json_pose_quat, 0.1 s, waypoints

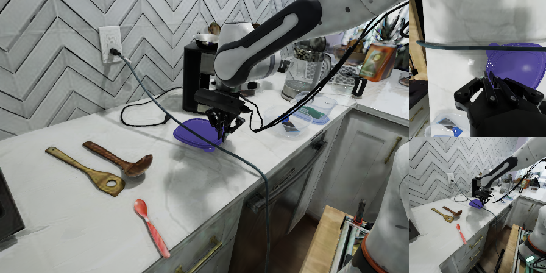R 500 -119 27, 0 1 -100, 100 7 0, 13. Camera 157 518 471, 46 -71 -53, -81 -58 7
{"arm": {"position": [0.500, -0.119, 0.027], "rotation": [0.004, -0.682, -0.731, -0.001], "gripper": 0.013}}

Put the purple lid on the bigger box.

{"arm": {"position": [0.494, -0.129, 0.027], "rotation": [0.004, -0.682, -0.731, 0.000], "gripper": 0.000}}
